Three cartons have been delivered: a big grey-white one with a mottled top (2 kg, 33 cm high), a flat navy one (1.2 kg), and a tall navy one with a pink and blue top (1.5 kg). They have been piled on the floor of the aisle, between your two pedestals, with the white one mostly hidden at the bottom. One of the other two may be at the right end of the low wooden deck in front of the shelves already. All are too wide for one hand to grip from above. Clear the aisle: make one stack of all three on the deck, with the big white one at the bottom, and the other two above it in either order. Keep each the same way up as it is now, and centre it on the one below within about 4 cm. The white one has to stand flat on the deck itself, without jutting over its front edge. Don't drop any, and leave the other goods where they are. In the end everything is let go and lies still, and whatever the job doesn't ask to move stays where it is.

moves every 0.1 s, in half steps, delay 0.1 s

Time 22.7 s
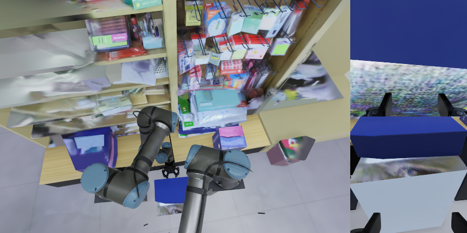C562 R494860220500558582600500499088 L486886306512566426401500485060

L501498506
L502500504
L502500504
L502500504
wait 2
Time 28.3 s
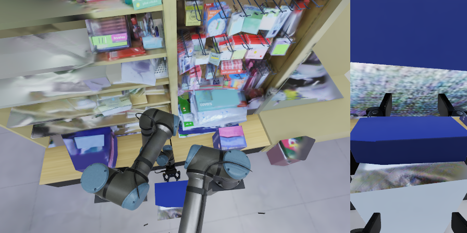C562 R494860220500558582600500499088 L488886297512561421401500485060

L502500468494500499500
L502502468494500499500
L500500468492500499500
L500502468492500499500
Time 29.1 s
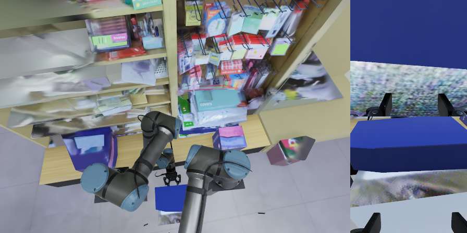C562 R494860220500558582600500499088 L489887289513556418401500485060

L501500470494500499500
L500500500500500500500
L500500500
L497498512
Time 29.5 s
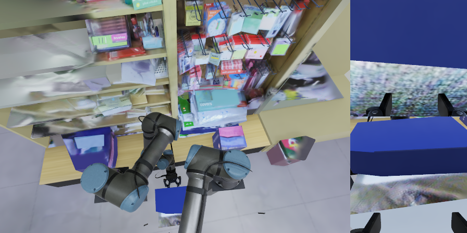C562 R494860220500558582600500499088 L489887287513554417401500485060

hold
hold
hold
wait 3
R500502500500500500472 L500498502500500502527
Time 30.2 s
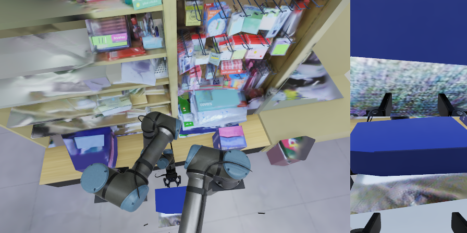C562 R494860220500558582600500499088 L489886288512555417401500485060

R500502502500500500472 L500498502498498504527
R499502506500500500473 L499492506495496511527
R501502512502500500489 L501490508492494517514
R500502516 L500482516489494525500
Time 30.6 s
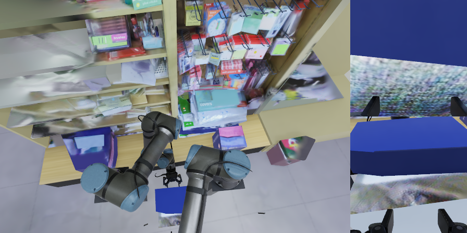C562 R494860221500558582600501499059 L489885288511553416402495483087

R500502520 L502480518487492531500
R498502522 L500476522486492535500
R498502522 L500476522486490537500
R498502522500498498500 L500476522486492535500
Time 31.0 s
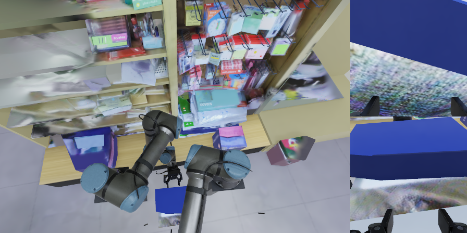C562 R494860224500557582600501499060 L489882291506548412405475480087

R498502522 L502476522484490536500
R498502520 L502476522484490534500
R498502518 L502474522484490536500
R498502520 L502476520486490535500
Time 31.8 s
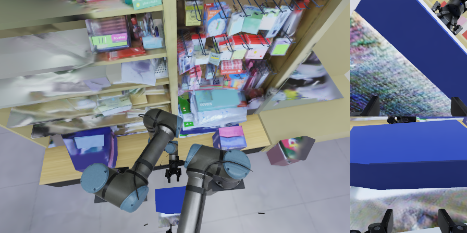C562 R493861231500557582600500500060 L489872298500530405430432479087

R498502522 L501480492484490536500
R498502520500498500500 L502480486484490534500
R498502520 L502482484484492532500
R498502514 L503486488489494523500
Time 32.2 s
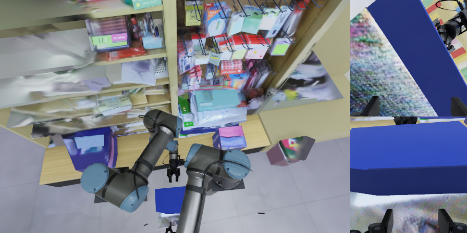C562 R493862235500557582600500500060 L490868297500520402448416483087

R499502512 L503488488492496521500
R498502514 L501488488492494521500
R500502516 L502486486489494525500
R501502512 L501494492492496515500
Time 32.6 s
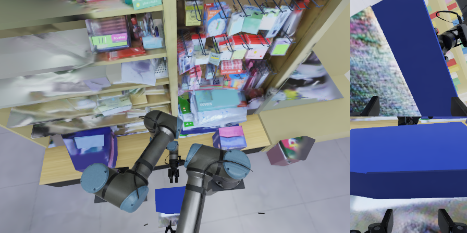C562 R493862237499557582600500501060 L490866295501515401462409486087

R501502510 L501494492494496513500
R499502512 L501494490494496513500
R498502514 L501490488492496517500
R499502512 L501490490492496515500
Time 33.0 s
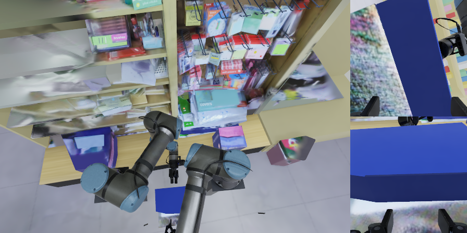C562 R493862238499557582600500501060 L491864294503511401471405489087

R501502510 L501494494494496513500
R499502508 L501494492495496511500
R499502510 L499496492495498511500
R499502510 L501494494495498511500
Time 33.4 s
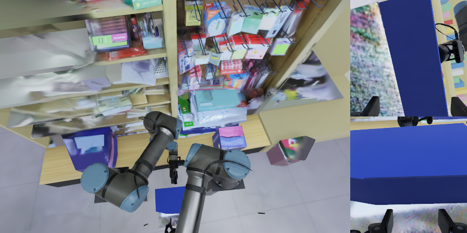C562 R493862240499557582600500501060 L491863293504507400479403492087

R501502510 L501496494495498510500
R501502508 L501496494495498510500
R499502508 L501496494495498508500
R499500508 L501496494497498510500
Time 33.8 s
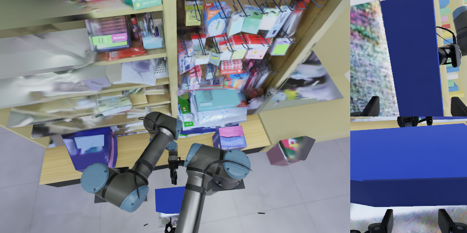C562 R493862241499557582600500501060 L491862292505505400485401495087

R499500506 L500498496497498506500
R499500506 L498498496497498506500
R500502504 L498496496497498506500
R499502506 L501496494497498508500
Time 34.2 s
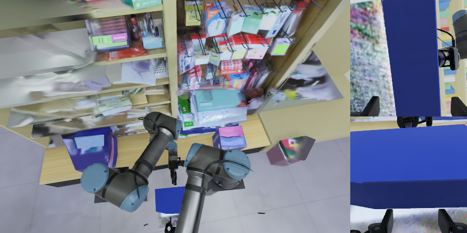C562 R493862241500557582600500501060 L491861292506503400489401496087

R499502506 L501496494495498510500
R499500508 L500496496495498508500
R499500506 L498498496497498506500
R501502506 L500498496497498506500
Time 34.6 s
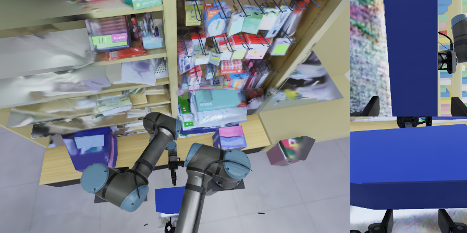C562 R493862242499557582600500501060 L491860291507501400493400498087

R500502504 L500496496497498508500
R500502504 L502498496497498506500
R500500504 L500500496
hold
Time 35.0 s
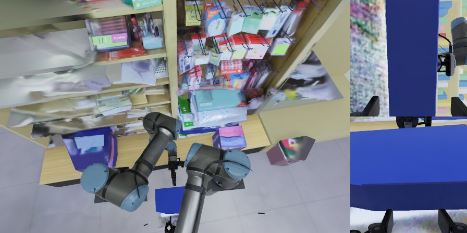C562 R493862242499557582600500501060 L491860291508500400497400500087

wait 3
L498500498
R500500502 L498500496
R500502504 L499500494
R499502506 L499500490
R499502508 L500500486
R499500510 L500500482
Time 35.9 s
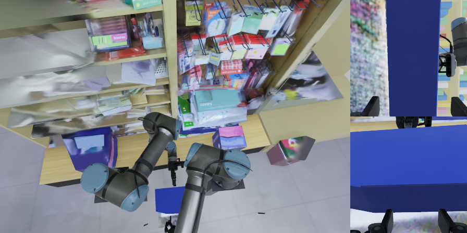C562 R492863244499557582600500501060 L491860289508500400497400499087

R499500510 L500502482
R499500508 L500502484500502500500
R499500506 L501500490
R499500506 L501500494
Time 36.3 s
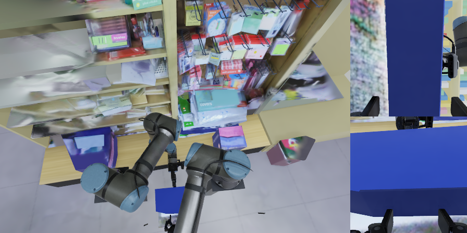C562 R492863245499557582600500501060 L491860287508500400497400499087

R499500508
R499500508
R499500506
R499500506
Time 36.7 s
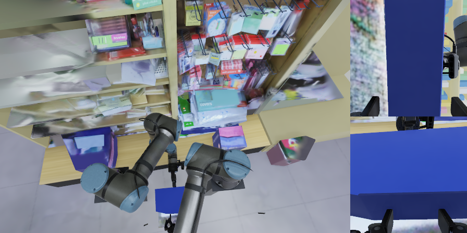C562 R492863246499557582600500501060 L491860286508500400497400500087

R499500506
R501500508
R501500508
R501500508
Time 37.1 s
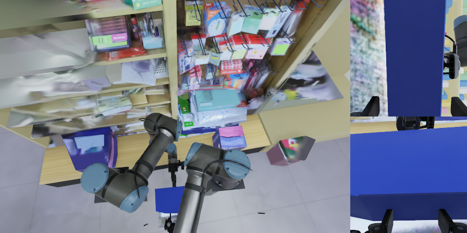C562 R492863247499557582600500501060 L491860286508500400497400500087

R501500510
R501500512
R500500516
R500500518
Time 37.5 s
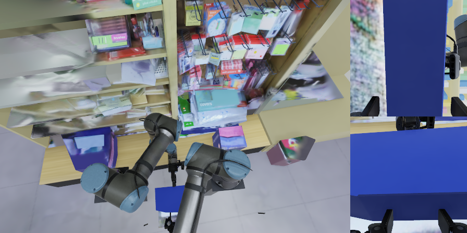C562 R492863249499557582600500501060 L491860286508500400497400500087

R500498522
R500498520
R500498518
R500500514
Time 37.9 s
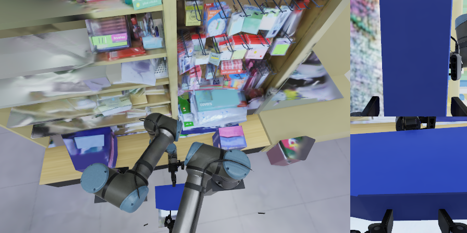C562 R492863252499557582600500501060 L491860286508500400497400500087

R500500514
R500500514
R500500514
R501500510
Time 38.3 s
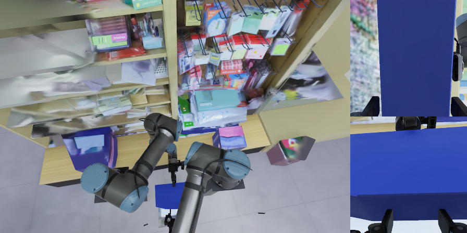C562 R492863254499557582600500501060 L491860286508500400497400500087

R501500508
R501500508
R501500510
R501500510
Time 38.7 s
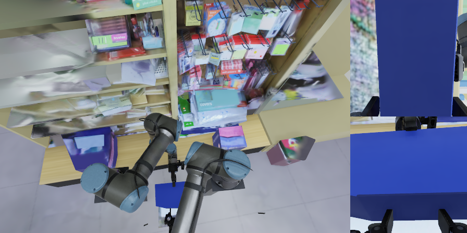C562 R492863255499557582600500501060 L491860286508500400497400500087

R501498508
R502498504
R500498500
R500500496
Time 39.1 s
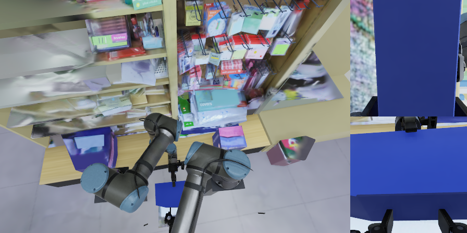C562 R492863256499557582600500501060 L491860286508500400497400500087

R501500494
R501500492 L500500502
R501500492
R501500492
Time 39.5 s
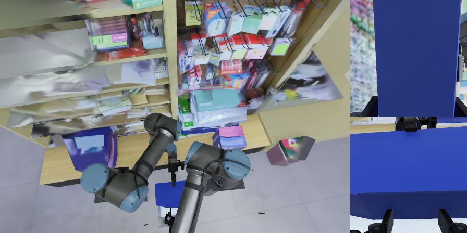C562 R492863256499557582600500501060 L491860286508500400497400499087

R501500492
R501500492
R501500494
R501500494
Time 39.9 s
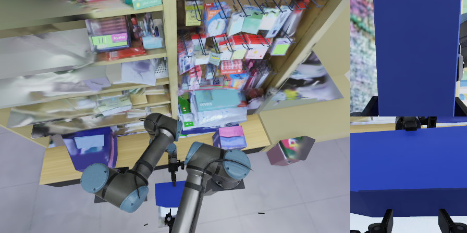C562 R492863255499557582600500501060 L491860286507500400497400500087

R500498496
R500498496
R500498496
R498500496
R498500496
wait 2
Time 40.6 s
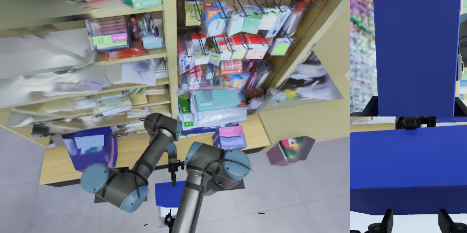C562 R492863254499557582600500501060 L491860287508500400497400500087

hold
L500500500500500500460
L500500500500500500460
L500498500500500500460
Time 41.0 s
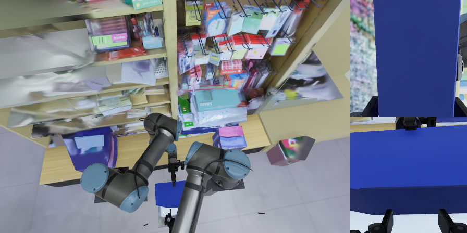C562 R492863254499557582600500501060 L491860287508500400497400500078

L500500500500500500460
L500498500500500500460
L500498502500500500460
L500498502500500500460
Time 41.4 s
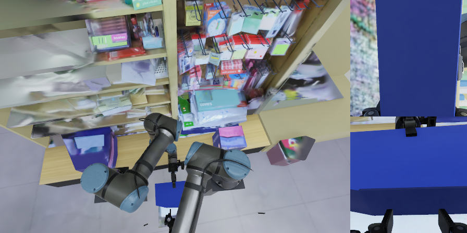C562 R492863254499557582600500501060 L491860286508500400497400499066

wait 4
R501498494 L500498500
R501498488 L500496500498500500490
R502498478 L500492502496500500490
R503498470 L500490504494500499490
R504498466 L500490504
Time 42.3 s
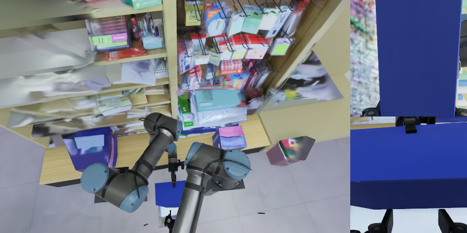C562 R492862252499557582600500501060 L491859287508499400497400501066

R504498466 L498490504496500500490
R503498468 L498488504
R504498466 L497486508
R504500466 L499486510
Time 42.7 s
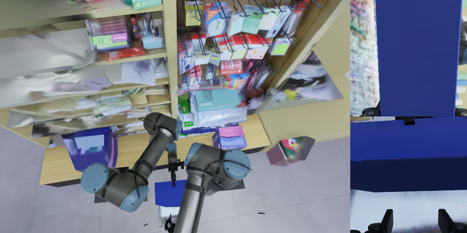C562 R493862246499557582600500501060 L491857288508496400496400503066

R503500468 L499486508
R503500470 L499488508498500500490
R503498472 L499488508
R503498474 L497490508
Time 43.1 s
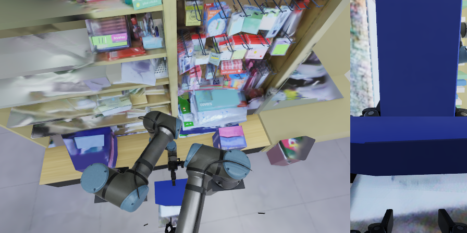C562 R493862240499557582600500501060 L491854289508496400496400504066

R503498476 L497490506
R502500478 L497492506
R502500480 L499492506
R502500482 L500494504
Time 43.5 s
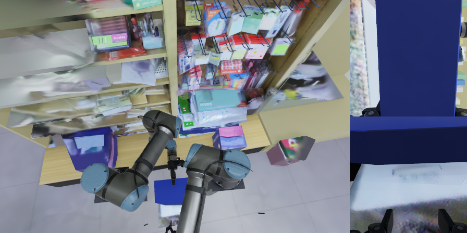C562 R493862236499557582600500501060 L491852291508496400496400504066

R503500488 L500494504
R503500488 L500494504
R503500488 L498494504
R502500486 L498494502
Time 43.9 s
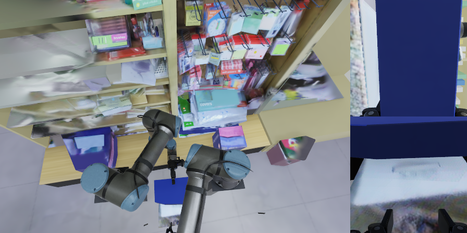C562 R494861234499557582600500501060 L491851291508496400496400504066

R501500488 L498496502
R501500492 L500496502
R503500492
R503500492 L500498502
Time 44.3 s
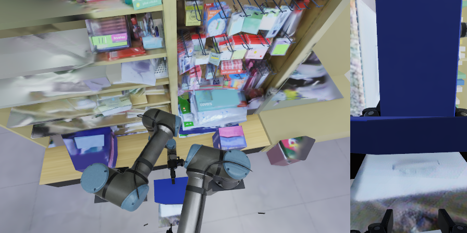C562 R494861232499557582600500501060 L490850292508495400497400504066

R503500492 L500498504
R501502494 L500498504
R501502494
R501502494 L500498500
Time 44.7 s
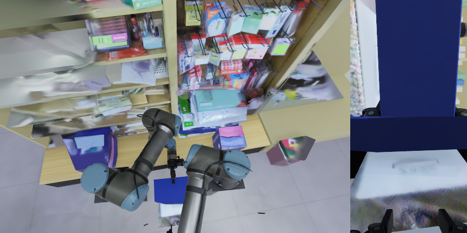C562 R494861230499557582600500501060 L490850292508496400496400504066

R502500496 L500496502
hold
R502502498
R502502496
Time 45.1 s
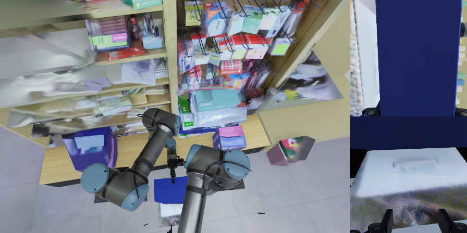C562 R494861229499557582600500501060 L490850292508496400496400504066

R502502496 L500498500
R502502498 L500496502498500500490
R502502496 L500496502
R502502496
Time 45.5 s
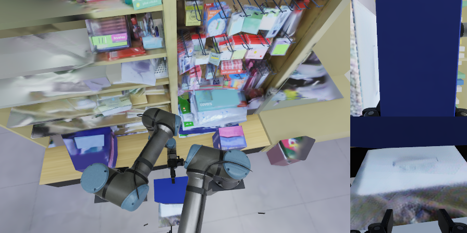C562 R494861228499557582600500501060 L490849292508495400496400505066

hold
hold
R502502504
R502502504
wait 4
L508482523500490500490
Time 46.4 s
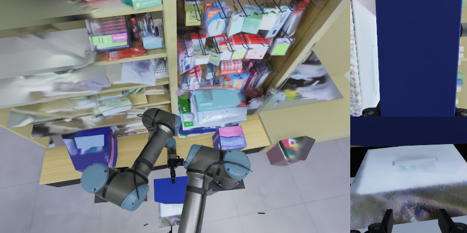C562 R494861228499557582600500501060 L490849292508495400496400505066

L523438583502466502490
L532376663504434504490
L524332722505410507490
L495318733505402509490
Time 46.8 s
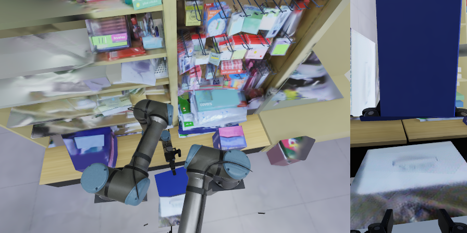C562 R494861228499557582600500501060 L494835311534496406497400503066

L472336702503414506490
L467386635504440504490
L481446562502474502490
L494486515500494502490
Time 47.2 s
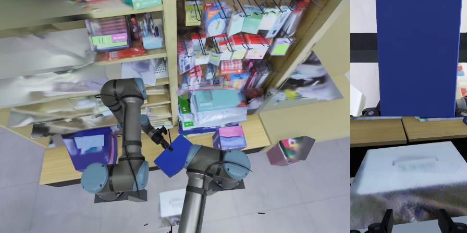C562 R494861228499557582600500501060 L490809343574500433500400500066

hold
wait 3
L506500501500498500490
L517502506502496500490
L535506512502492500490
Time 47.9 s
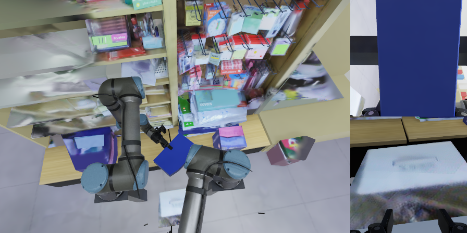C562 R494861228499557582600500501060 L490808344575500434500400500066

L554508518502488498490
L572512526500484498490
L587514530500480498490
L599516535500476500490
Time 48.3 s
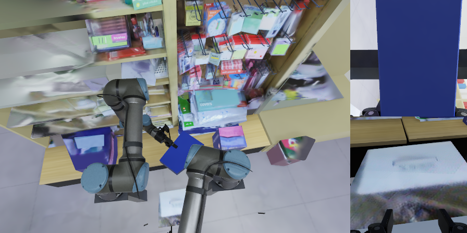C562 R494861228499557582600500501060 L501810348580500440500400500066

L608516538502474500490
L614518541502472498490
L620518541502470498490
L624518542502468496490
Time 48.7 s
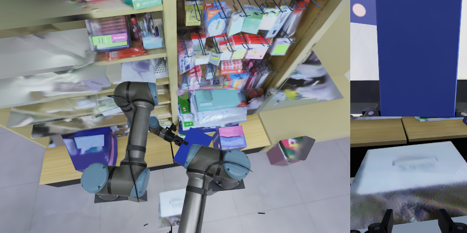C562 R494861228499557582600500501060 L521813355589500454499400499066

L624516542502466496490
L622516542502466496490
L618514539502466496490
L613512537502466496490
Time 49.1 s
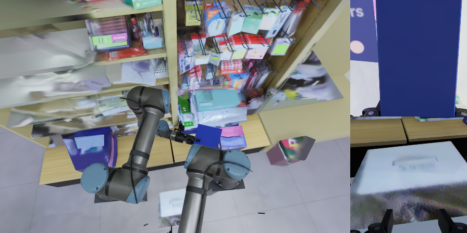C562 R494861228499557582600500501060 L543816362597499475498400498066

L605510532503466494490
L597510529500466496490
L590510524501466494490
L580508521500468496490
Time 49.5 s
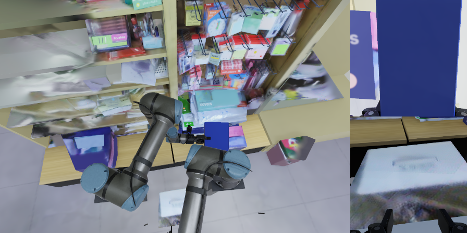C562 R494861228499557582600500501060 L563818368600496496496400497066

L569506516503470494490
L559502513502474496490
L549502509501474494490
L542500507501478494490
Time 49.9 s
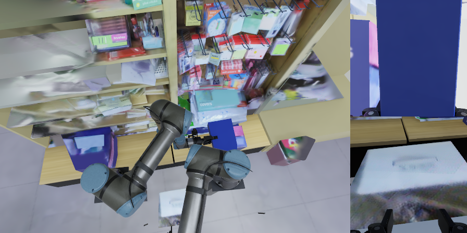C562 R494861228499557582600500501060 L575819371599494515494400496066

L534502504501480494490
L526500503502486496490
L520498504500488498490
L512496503500494498490
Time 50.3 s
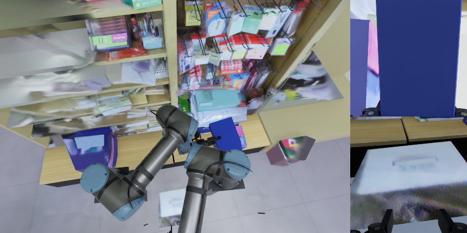C562 R494861228499557582600500501060 L580820371596492526492400496066

L506496503
L504494504
L502494502
L502494502
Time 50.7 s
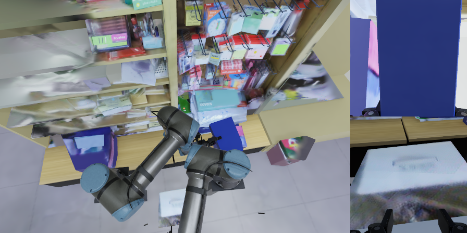C562 R494861228499557582600500501060 L581820371596491528492400496066

L502494502
L502496502
L502496502
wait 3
L500500502
L500502502
L500510502
L500516502500498502490
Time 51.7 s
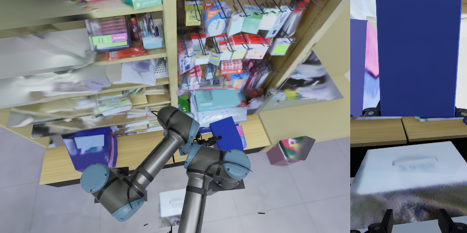C562 R494861228499557582600500501060 L582820372595490528492400495066

L498516500
L498516500
L498516498
L498518498
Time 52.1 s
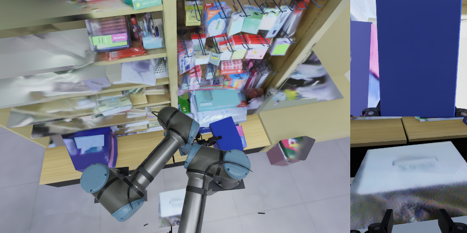C562 R494861228499557582600500501060 L582822372595491529492400495066

L496516498
L496516498
L496514498500500502490
L498514500
